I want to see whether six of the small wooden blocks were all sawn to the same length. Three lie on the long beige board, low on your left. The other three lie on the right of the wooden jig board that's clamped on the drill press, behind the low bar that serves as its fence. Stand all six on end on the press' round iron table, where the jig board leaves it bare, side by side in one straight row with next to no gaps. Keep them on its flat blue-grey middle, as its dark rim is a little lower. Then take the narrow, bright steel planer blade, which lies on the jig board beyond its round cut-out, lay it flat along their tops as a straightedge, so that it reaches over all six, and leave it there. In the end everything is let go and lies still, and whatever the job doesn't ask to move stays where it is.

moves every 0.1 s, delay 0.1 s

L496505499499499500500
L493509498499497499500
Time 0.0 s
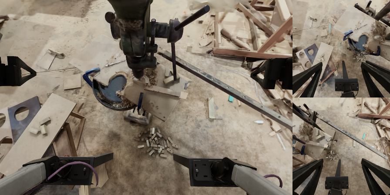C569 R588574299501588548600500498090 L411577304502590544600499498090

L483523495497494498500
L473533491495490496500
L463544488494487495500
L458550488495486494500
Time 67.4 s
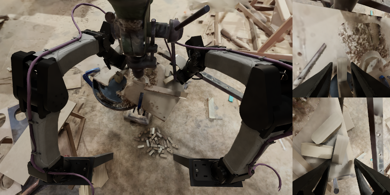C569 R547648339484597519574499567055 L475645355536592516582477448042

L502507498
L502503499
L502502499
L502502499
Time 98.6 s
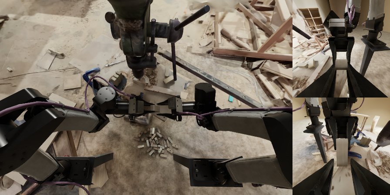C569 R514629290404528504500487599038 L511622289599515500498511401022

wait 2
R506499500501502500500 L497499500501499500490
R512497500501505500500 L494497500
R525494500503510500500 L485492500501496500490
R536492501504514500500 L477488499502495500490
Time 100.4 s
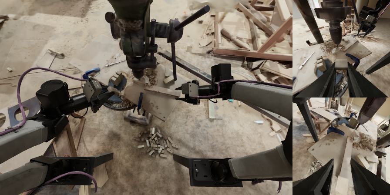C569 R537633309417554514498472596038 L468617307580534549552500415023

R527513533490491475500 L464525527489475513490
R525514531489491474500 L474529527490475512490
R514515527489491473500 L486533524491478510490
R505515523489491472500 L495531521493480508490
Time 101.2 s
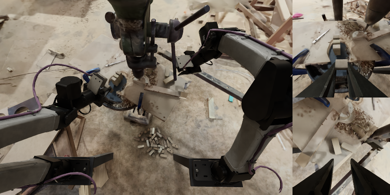C569 R540633340450587503468478592038 L458636320547560564581498442023

R503515490489502489500 L494498511503493502490
R506514491490503493500 L495496508503495501490
R506512492492503495500 L497495507503497501490
R505512493492502496500 L498495505502498501490
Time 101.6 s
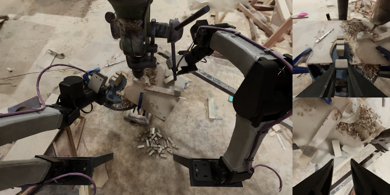C569 R538634340458591499465484592038 L457637322543560567585500447023

R504511494493502497500 L498496504
R504511494493502497500 L498497504
R503510494494502498500 L499498502
R502506496496501498500 L499498501
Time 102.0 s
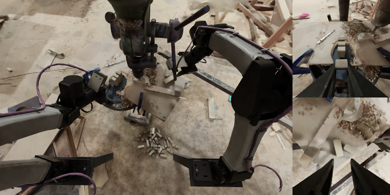C569 R539636339460592496465489593038 L457636323542560569585501447023

hold
hold
hold
hold
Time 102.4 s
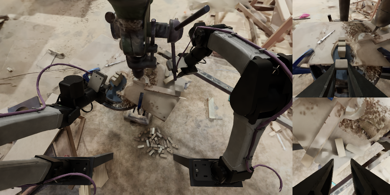C569 R540637338461592494466492594038 L457636323541560569585501448023

hold
R500501500 L502502503
R499503500 L504504505499500500490
R499508500498500501500 L506508507498500500490
R499512501 L506513507497500501490
R499515501497500500500 L504515505496500501490
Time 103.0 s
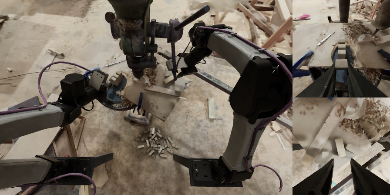C569 R540638338461592493466492594038 L458636325542559569585501447023

R497514500497499501500 L503514504496500501490
R496511501498499501500 L502512503497500501490
R496510501498499501500 L502513502497500501490
R496510500 L502514500496500501490
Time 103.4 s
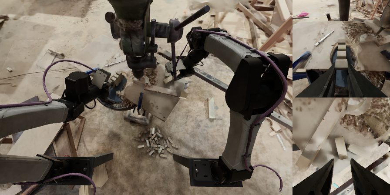C569 R540643338462592490466496594038 L459638327541561567585501447023

R496510499498499501500 L502514500496500501490
R496510499498499501500 L502512501497500501490
R496511500498499501500 L501512500497500501490
R496508500 L501513499497500501490
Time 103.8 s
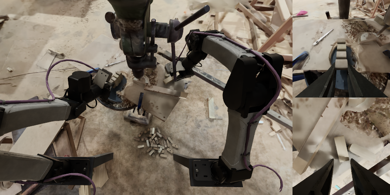C569 R540646338462592488466499594038 L460640328541562566585500447023

R495505500 L501512499497500500490
R495502500 L501510499
R495501500 L500508499
R495500500 L500506500
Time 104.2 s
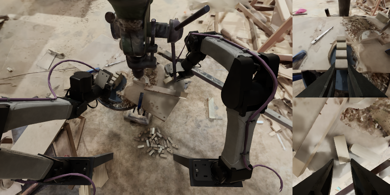C569 R540648338462592487466500594038 L460642328541564565585500447023

R495500500 L500506500
R496500500 L500506500
R495500500 L500506499
R496501500 L500504499
R496500500 L499504499
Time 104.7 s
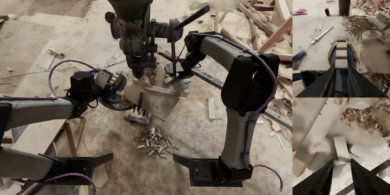C569 R539648338462592487466500594038 L460643328541564565585500447023

R497500500 L499504498
L499504498
L499504497
L499504497
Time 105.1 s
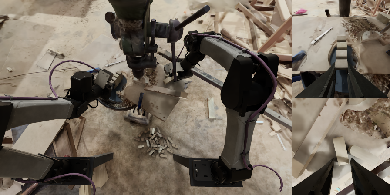C569 R539648338462592487466499594038 L460643328541563566585500447023

L499504497
L499504497
L499504497
L499504497
L499504497
L499504497
L499503497
L499503497
L499503497
L499503497
L499503497
L499503498
L499503498
R499501498 L499503497499501501521
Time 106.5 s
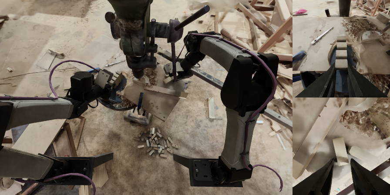C569 R538648338461591487466499594038 L460643328541563566585500447023

R497501498 L500503497499501501521
R497501498499500499493 L500501498499501501514
R496500498499500499493 L502492506504501499500
R498500499499500500477 L504487510506500498500
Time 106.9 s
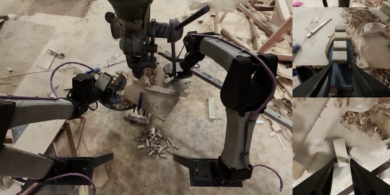C569 R538648337462591486465499594034 L459647325539569561585498448042

R499499500500501500481 L504486510506501498500
R500498500500501500489 L504487509506501498500
R500498500500501500490 L503489508505500499500
R500498500500501500490 L504490507504501499500
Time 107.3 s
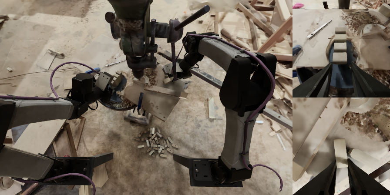C569 R537649337462591486465499594024 L459646326540567563585499447042

L502492505503500499500
L501494504
R500493502501500500490 L501494502
R500488503503500500490 L500493502502500499500
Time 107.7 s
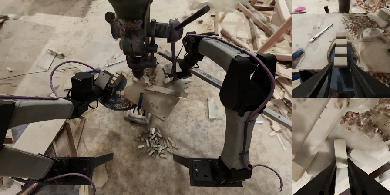C569 R537649337462591486465500594024 L460644327540565564585499447042

R501473505506501501490 L499487501503500499500
R502459508510501501490 L498482499505500499500
R514449506512502505490 L495478491506500498500
R525443505514503508490 L491480482505499498500
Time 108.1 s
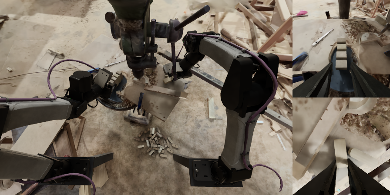C569 R537646337461591488466498594024 L460639328541561567585501447042

R541460493510505516490 L490482474504501498500
R553479485507506523490 L491481473505503497500
R531486470504506529490 L500480474507509495508
R501481462505504533490 L509482474507515494508
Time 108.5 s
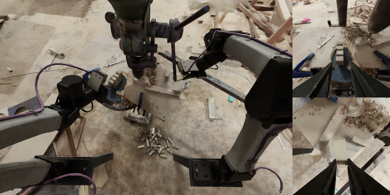C569 R551637332447585495477491597024 L458631322545554571584502446044

R468467460508503534490 L518482474508520493511
R450458460510502535490 L522481474509522493507
R449457467510504532490 L524480473510523492508
R453458473509506530490 L524479472510524492505
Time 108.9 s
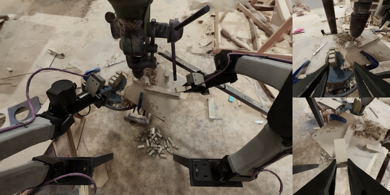C569 R545634314424565498487488598023 L463624315561543567573502432056

R459462481508506526490 L524479472510525491507
R465465486507506523490 L524479471510525491505
R470469491507505519490 L524479470510525491505
R473471493506504517490 L524480469510525492500
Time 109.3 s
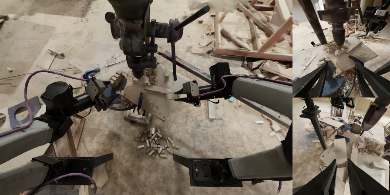C569 R533628303412547503496485599023 L470616309578530554556505417064

R476472495506504515490 L525479469511525492500
R478473496506503514490 L525480468511525492500
R478473496507503512490 L525482469510524492500
R478473497507503512490 L524486471508523493500
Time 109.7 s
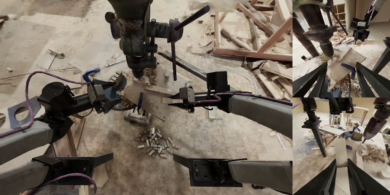C569 R526625297407536506501487599023 L477608302591517538536512408066

R478473497507503511490 L521490474506520494500
R478472497508503511490 L518489477506518494500
R473471497508503509490 L516489482506516495500
R469470498509503508490 L514490485505514495500
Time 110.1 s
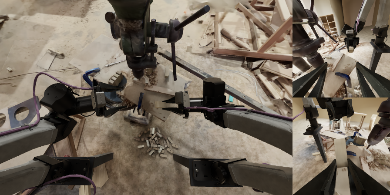C569 R519623292404528507503489599023 L483604295598508521519519404066

R468471501510504506490 L511493487502512496500
R470472504510505504490 L509496489501510497500
R478475508509506503490 L507499491499507498500
R485478510509507503490 L505501494497505499500
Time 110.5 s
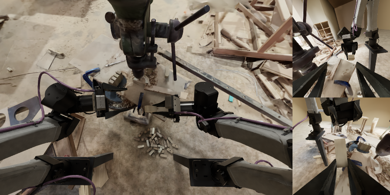C569 R508619287403525504501488599023 L486600291599503510509526404066

R492481512508507503490 L503504496496503500500
R496483512508506503490 L502506498495502501500
R498484511509505503490 L502507499495501501500
R499484509509504503490 L502507500494501501500
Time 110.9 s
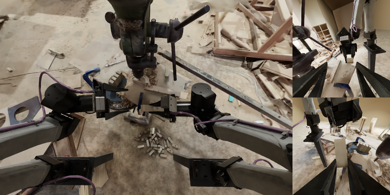C569 R506618287404525507504489599023 L487599290600501507506528404066

R499485508509503503490 L502507500494501501500
R499485508509503503490 L501506500495501501500
R499487506508502503490 L501504500496500501500
R499491504505501502490 L500503499
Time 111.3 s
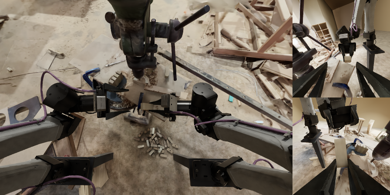C569 R506616289403524510506484599023 L487600290600502506506525403066

R500496502 L500503500
hold
hold
hold
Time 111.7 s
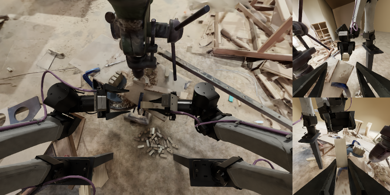C569 R505614290403522511507481598023 L488601290600502506505523403066

hold
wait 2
L504502500501500500500
L509504499
L517507498501502500500
